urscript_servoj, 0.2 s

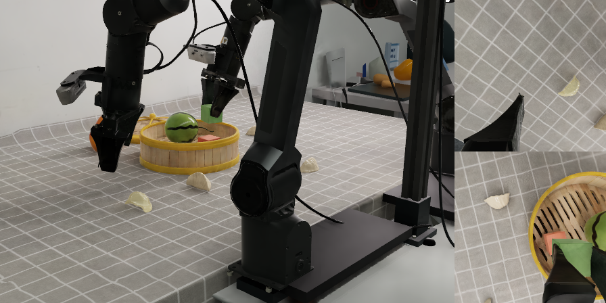R joints 31 120 -107 17 64 -50, 395 4 123, 11 36 -92, 97 -25 2, 27. L joints 8 82 -57 -1 57 -32, 290 334 124, 19 3 -98, 62 -78 10, 99. Camera -479 900 401, 65 -70 -28, -73 -68 0
servoj([0.5469, 2.0985, -1.8593, 0.2918, 1.1175, -0.8726]) # right
rq_move(186) # right
servoj([0.1320, 1.4257, -0.9977, -0.0137, 0.9961, -0.5581]) # left
rq_move(1) # left

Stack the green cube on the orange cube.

servoj([0.5623, 2.1354, -1.8700, 0.2858, 1.1034, -0.8632]) # right
rq_move(255) # right
rq_move(0) # left
